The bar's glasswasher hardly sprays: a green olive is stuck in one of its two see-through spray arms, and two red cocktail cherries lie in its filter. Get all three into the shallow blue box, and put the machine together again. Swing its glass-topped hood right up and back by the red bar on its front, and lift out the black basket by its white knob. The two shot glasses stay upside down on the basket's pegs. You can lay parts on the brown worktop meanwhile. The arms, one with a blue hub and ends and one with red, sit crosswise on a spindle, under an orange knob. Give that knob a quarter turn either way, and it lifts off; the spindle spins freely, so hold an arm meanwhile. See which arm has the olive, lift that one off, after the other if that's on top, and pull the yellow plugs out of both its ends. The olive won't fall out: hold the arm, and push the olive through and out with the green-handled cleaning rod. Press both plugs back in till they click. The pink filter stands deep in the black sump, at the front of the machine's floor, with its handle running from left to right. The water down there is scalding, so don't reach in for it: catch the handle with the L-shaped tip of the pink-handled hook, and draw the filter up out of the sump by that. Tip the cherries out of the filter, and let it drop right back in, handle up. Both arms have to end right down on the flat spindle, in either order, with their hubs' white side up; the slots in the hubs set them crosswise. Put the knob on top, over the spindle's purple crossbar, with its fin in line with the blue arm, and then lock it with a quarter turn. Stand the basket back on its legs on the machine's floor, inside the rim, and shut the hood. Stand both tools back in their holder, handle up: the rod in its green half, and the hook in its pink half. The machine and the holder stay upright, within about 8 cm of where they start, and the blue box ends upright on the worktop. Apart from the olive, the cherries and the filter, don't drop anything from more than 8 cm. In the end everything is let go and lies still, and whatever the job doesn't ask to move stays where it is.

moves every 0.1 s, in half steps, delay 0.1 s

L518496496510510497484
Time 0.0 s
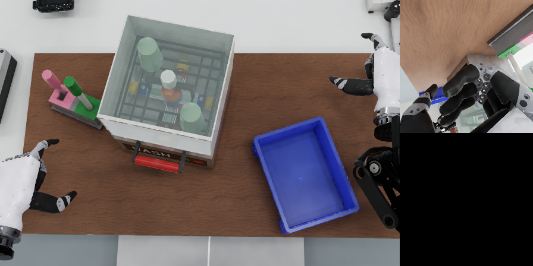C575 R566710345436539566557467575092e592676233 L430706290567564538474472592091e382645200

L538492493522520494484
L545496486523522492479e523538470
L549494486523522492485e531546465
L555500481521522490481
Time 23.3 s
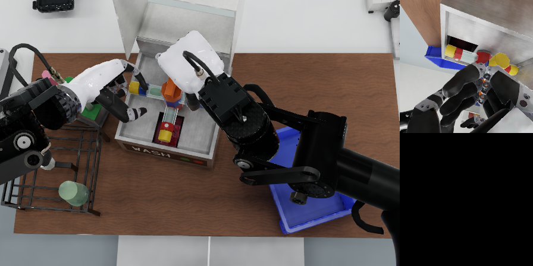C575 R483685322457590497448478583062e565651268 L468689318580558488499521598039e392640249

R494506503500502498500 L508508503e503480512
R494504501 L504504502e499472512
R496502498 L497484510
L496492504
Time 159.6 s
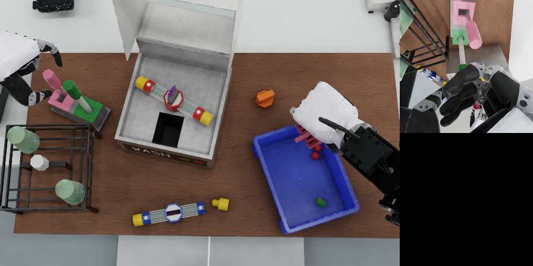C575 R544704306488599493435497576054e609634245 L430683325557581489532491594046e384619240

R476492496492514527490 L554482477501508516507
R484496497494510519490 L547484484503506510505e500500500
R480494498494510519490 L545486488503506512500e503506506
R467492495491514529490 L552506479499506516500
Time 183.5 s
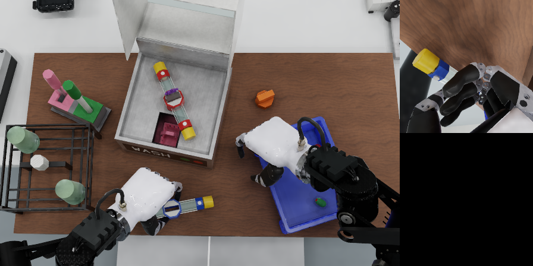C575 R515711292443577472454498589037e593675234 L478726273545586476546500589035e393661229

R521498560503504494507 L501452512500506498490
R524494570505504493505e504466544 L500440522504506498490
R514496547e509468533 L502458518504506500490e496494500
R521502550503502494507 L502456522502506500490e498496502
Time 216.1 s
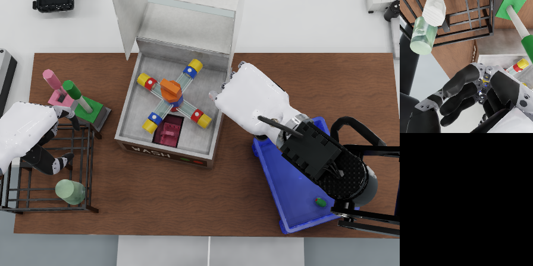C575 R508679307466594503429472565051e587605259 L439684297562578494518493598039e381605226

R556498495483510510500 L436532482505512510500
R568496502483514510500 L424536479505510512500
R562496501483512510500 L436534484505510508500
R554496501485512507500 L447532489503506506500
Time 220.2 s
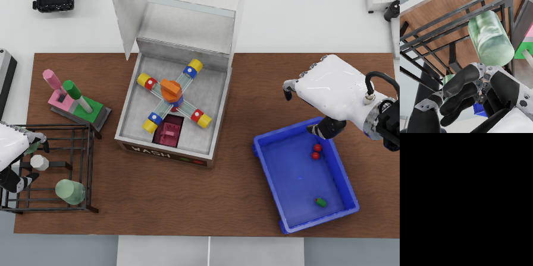C575 R533678307453587487445482582051e605605242 L420702292553584489537488592030e381610230

L495506494498498500482
L498504496498500500481
L498504496498500500481
L498504496
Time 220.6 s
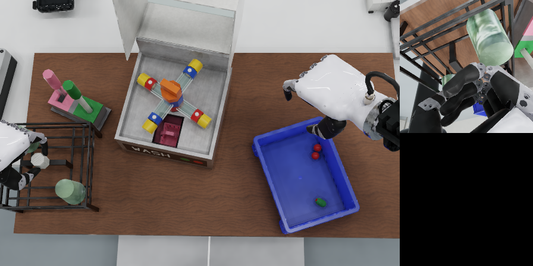C575 R533678307453587487445482582051e605605242 L420702292553584489537488592023e381610229

L498502496
L498502496
L498504496
L498504498
L498502498
L498502498
L498504498
L498470498
L498438498
L501408506
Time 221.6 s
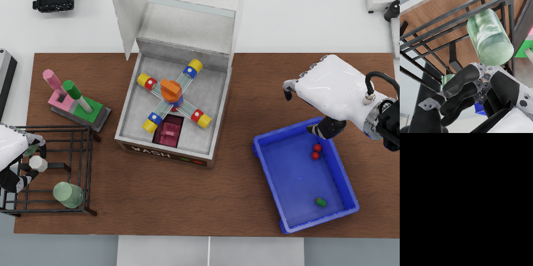C575 R533678307453587487445482582051e605605242 L420700291553584487537491592023e380609226

L501398508
L504396504
L506396501
L522406496504502500490
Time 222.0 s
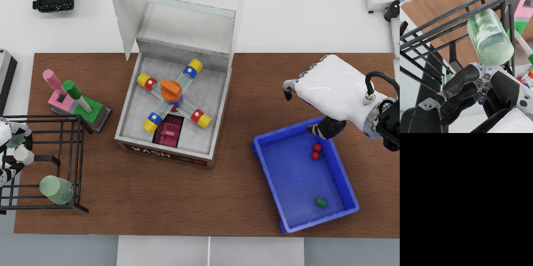C575 R533678307453587487445482582051e605605242 L421681290553584487537491592023e379606212

L536416495504504500490
L557432491504508500490
L571442490504510500490
L576456491502510498490
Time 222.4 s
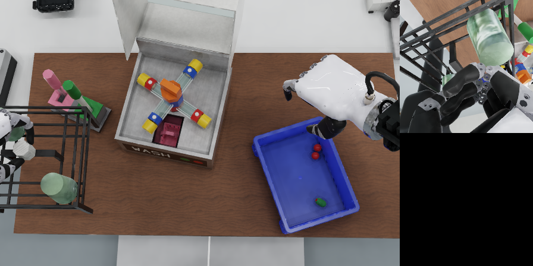C575 R533678307453587487445482582051e605605242 L429666289552584486541490591023e379607204

L572466496502510500490
L560476497502510502490
L562482501502510500490
L569486506502510500490
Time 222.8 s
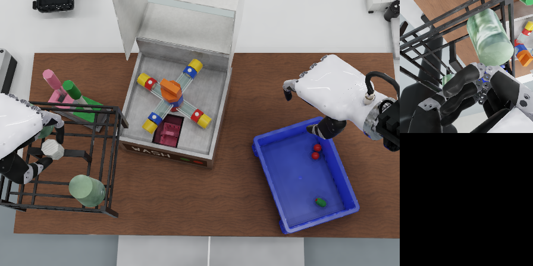C575 R533678307453587487445482582051e605605242 L442660288552584484545490589023e379606208

L565488504502512500490
L565492508500512500490
L570494518500510500490
L562496517502510500490
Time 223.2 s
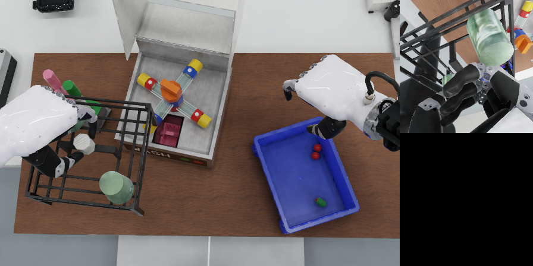C575 R533678307453587487445482582051e605605242 L455659290551584480550490586023e380604219

L558500525502510502490e516504569
L561502537500508502490e521508580
L548524524492506501490
L549516532498506500490
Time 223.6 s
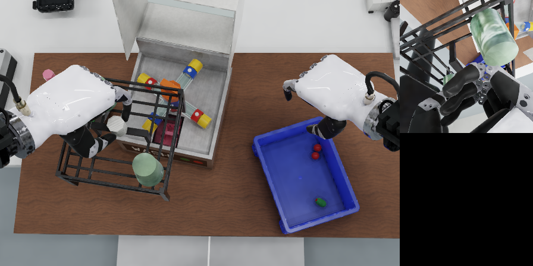C575 R533678307453587487445482582051e605605242 L466658296549584479554489583023e384604233

L552510546502504498490
L541508533
L533510535
L531512552
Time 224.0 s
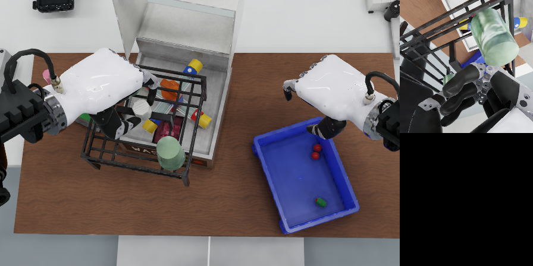C575 R533678307453587487445482582051e605605242 L474661304549584478556489582023e390605245

L529518558
L525522554
L517514531
L514518523
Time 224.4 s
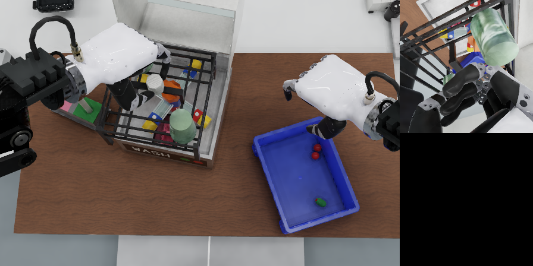C575 R533678307453587487445482582051e605605242 L478664315549584478556489582023e395607253

L513522529
L511524529
L509512513
L507512507
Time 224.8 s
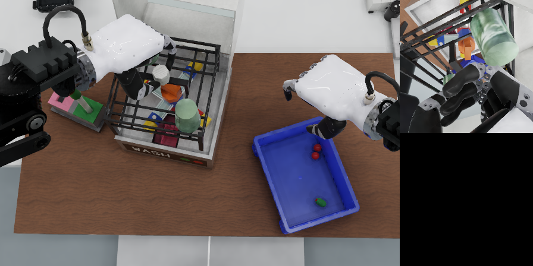C575 R533678307453587487445482582051e605605242 L479668320549584478556489582023e399609257

L507516507
L505518508
L507514505
L505510506
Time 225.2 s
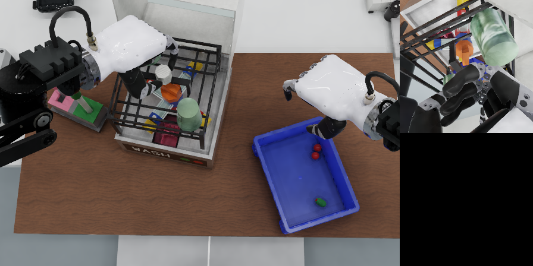C575 R533678307453587487445482582051e605605242 L479672321549584478556489582023e400611259

L504506504
L504506502
L504508500
L504510500
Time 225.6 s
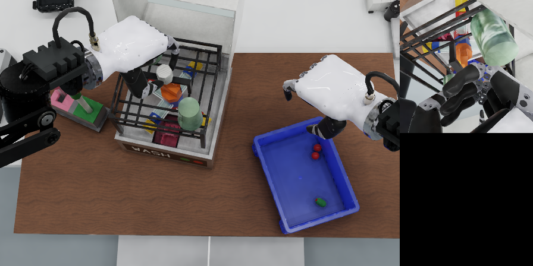C575 R533678307453587487445482582051e605605242 L480674322549584478556489582023e400612259

L504506502
hold
hold
hold
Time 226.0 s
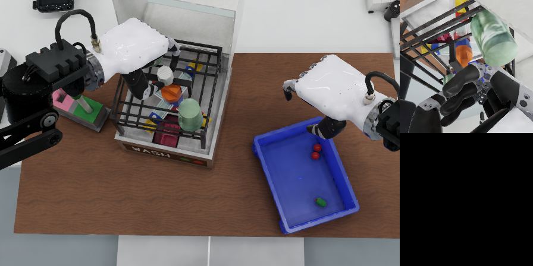C575 R533678307453587487445482582051e605605242 L480675322549584478556489582023e401613260

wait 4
L502502500500502500490
L502506502500504500490
L502510502500504498490
L502512502
L500514500
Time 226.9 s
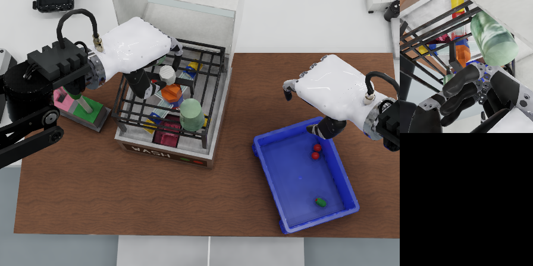C575 R533678307453587487445482582051e605605242 L481676323550584477558488581023e401613260

L500512498
L500512498
L500512500
L498512500
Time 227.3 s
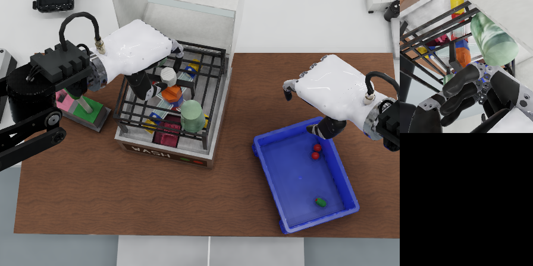C575 R533678307453587487445482582051e605605242 L481678323550584477558488580023e402614261

L498512498
L500508498
L500506498
L498506498
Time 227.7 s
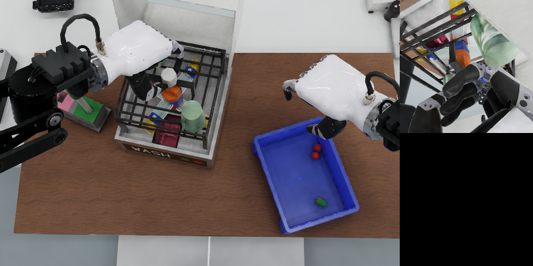C575 R533678307453587487445482582051e605605242 L481679323550584477558487580023e402615261

L500500500
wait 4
L500502500500500500526
L500502500500500500526
L500502500500500500517
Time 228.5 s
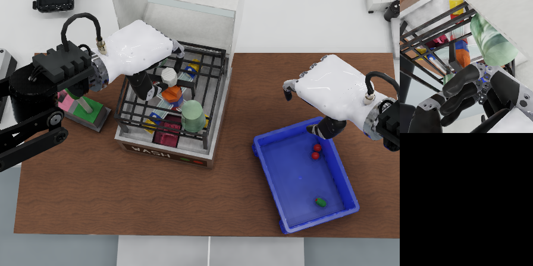C575 R533678307453587487445482582051e605605242 L481679323550584477558488580030e402615261

L498502498500500500505
L498500498
L498502498
hold
L496476498502498496500
L493448495503496494500
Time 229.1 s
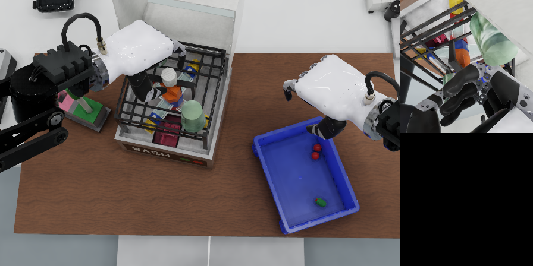C575 R533678307453587487445482582051e605605242 L481678323550583477558487580039e401615261

L490438499509490485500
L486442501512486479500
L482450504514482475500
L483452508514480473500
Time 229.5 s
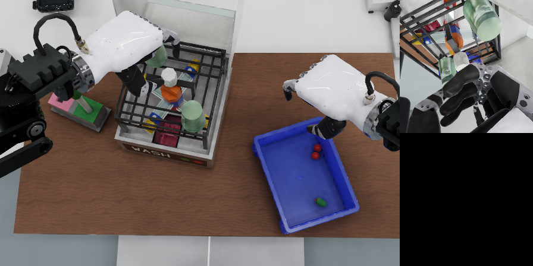C575 R533678307453587487445482582051e605605242 L481666323562578487550474583039e396613256

L485452509513482471500
L487448511513482471500
L487444517514480473500
L488440523516482473500
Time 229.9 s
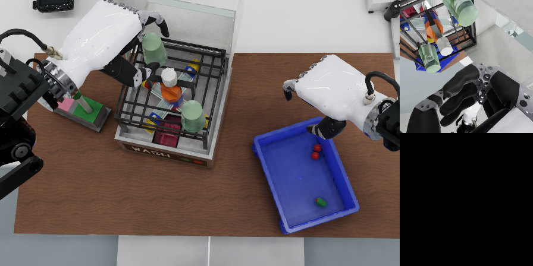C575 R533678307453587487445482582051e605605242 L479654325578563504531456584039e392615251

L487438537518484474500e494524497
L486440547520484474500
L486470543513488483500
L491488533509496491500
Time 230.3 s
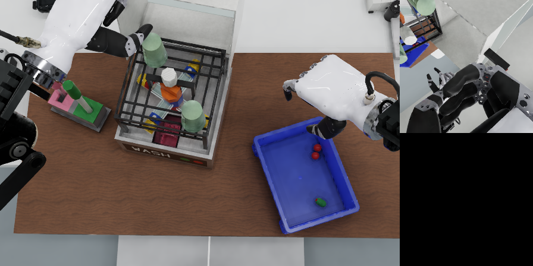C575 R533678307453587487445482582051e605605242 L476640334586546521512440579039e391618251

L494490527507498493500
L496494520506498495500
L497494516504498496500e502524504
L497496514504498496500e502526502
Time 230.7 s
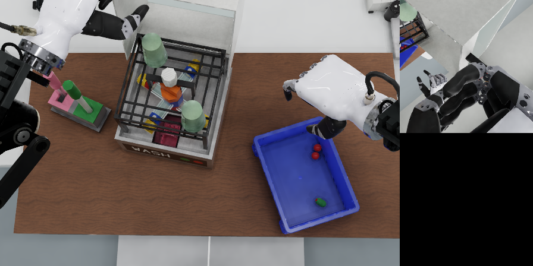C575 R533678307453587487445482582050e605605242 L475636339588540526507435576039e392621253

L495512507
L499506506
L499500508502500500500
L499502510
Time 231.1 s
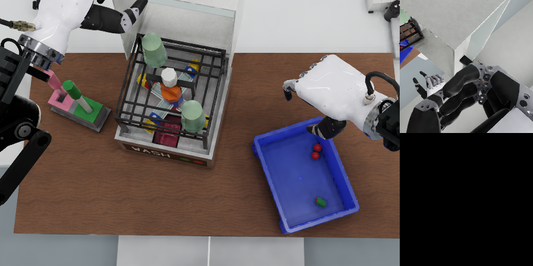C575 R533678307453587487445482582050e605605242 L475637341588539527506434575039e393624253

L499502510502500498500e502522502
L499502508504500498500e502526502
L496516504
L498508502
